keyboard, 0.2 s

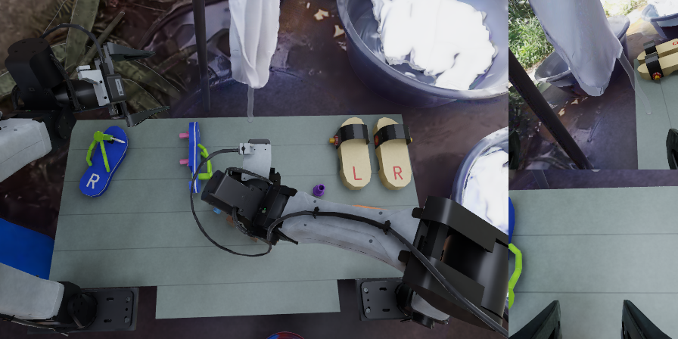R 9 683 219, -6 73 68, 100 4 5, 40. L -173 530 345, 94 12 31, 22 47 -85, 98. Camera 883, 2 95 31, 100 -2 0

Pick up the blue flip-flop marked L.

R> a25 s1 x1
